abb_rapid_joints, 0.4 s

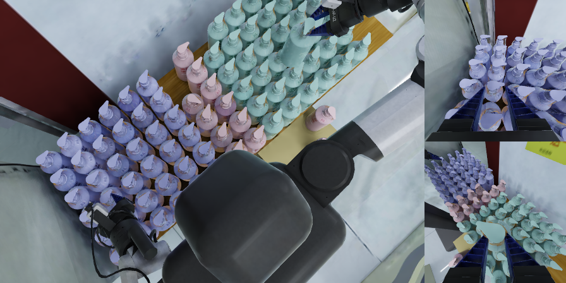R joints 92 -101 -63 -65 12 -77 -16, 272 -541 424, 45 52 -72, 75 -66 -1, 33. L joints 20 33 -22 -145 -16 64 46, 330 240 260, 80 7 -59, 9 -100 0, 49. Camera 119 -17 1230, 12 -12 -99, -69 -72 0
T_ROB_R: MoveAbsJ [91.8,-100.9,-63.4,-65.4,11.6,-77.4,-15.7], vmax, fine, tool0;
T_ROB_R: g_MoveTo 32.8;
T_ROB_L: MoveAbsJ [19.6,32.6,-21.6,-145.1,-16.5,64.3,46.1], vmax, fine, tool0;
T_ROB_L: g_MoveTo 49.5;

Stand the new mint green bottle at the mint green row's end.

T_ROB_R: MoveAbsJ [90.0,-109.2,-65.1,-61.5,10.7,-74.4,-11.2], vmax, fine, tool0;
T_ROB_R: g_MoveTo 0.0;
T_ROB_L: g_MoveTo 50.4;
